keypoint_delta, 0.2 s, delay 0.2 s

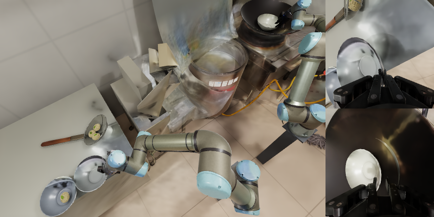R 904 939 1434, -4 84 54, -6 54 -84, 27. L -424 1044 256, -47 88 1, 88 47 -2, 5. Camera 1122, -7 83 55, 100 9 0

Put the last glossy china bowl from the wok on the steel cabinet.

R499549531498501498498496506 L503525503492496500502500500
